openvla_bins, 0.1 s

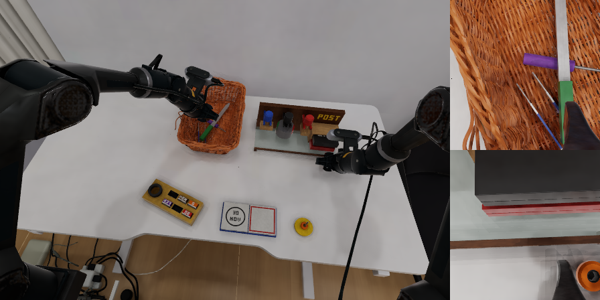R 343 41 768, 5 6 100, 99 8 -6, 36. L -67 -111 751, 25 13 96, 86 42 -28, 25. Camera 681, 0 -56 -83

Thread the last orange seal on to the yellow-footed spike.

128 128 129 129 128 127 70 128 128 128 128 128 128 64
